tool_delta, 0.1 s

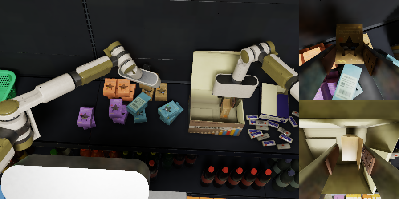R 315 1001 658, 0 100 3, 100 0 -8, 44. L -12 976 752, 19 86 47, 93 0 -37, 48. Camera 1083, 0 83 56, 100 0 0

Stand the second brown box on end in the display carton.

R501500487500500501499 L505504489497506504498
